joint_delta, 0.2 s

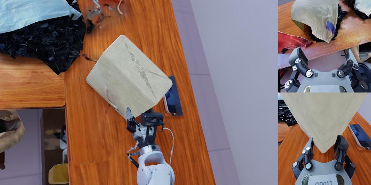R joints -120 -50 119 -75 -54 -29 -10, 385 -586 81, 98 -2 -22, -2 -100 0, 70. L joints 100 -72 -110 -118 57 -24 -62, 454 352 222, 79 -20 -58, -27 -96 -4, 126. Camera 152 -203 869, 32 -43 -84, -16 -90 40

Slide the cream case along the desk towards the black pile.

R530522482535496472488498
